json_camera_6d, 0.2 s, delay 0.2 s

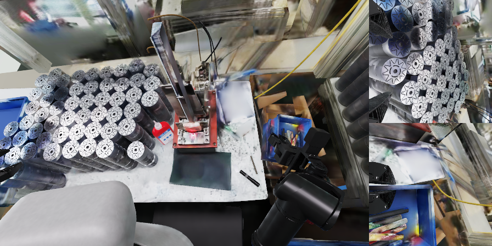R 349 46 763, 3 -44 90, 97 22 8, 7. L -618 120 726, 57 -42 71, 81 42 -40, 92. Camera 905, -20 -40 -90
{"right": {"position": [0.349, 0.046, 0.763], "rotation": [0.229, -0.872, -0.432, 0.973, 0.218, 0.077], "gripper": 0.007}, "left": {"position": [-0.618, 0.120, 0.726], "rotation": [0.132, -0.803, -0.582, 0.813, 0.423, -0.400], "gripper": 0.092}}

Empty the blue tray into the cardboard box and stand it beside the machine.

{"right": {"position": [0.402, -0.018, 0.788], "rotation": [0.684, -0.568, -0.457, 0.720, 0.625, 0.301], "gripper": 0.000}, "left": {"position": [-0.618, 0.120, 0.726], "rotation": [0.132, -0.803, -0.582, 0.813, 0.423, -0.400], "gripper": 0.092}}
